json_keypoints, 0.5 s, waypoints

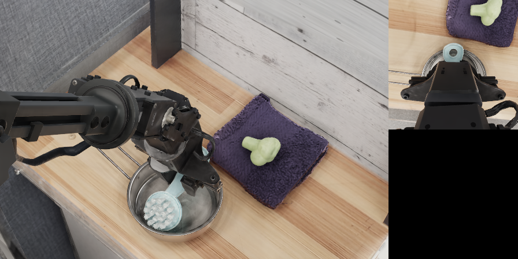R 284 48 35, 26 2 -97, 17 -99 3, 24. Camera 39 -194 600, 43 39 -81, 68 -74 0
{"arm": {"points": [253.1, 45.7, 150.5, 280.2, 69.4, 33.9, 287.8, 25.6, 35.3]}}

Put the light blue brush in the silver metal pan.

{"arm": {"points": [253.1, 46.8, 149.9, 278.5, 78.0, 33.0, 288.8, 19.4, 34.8]}}
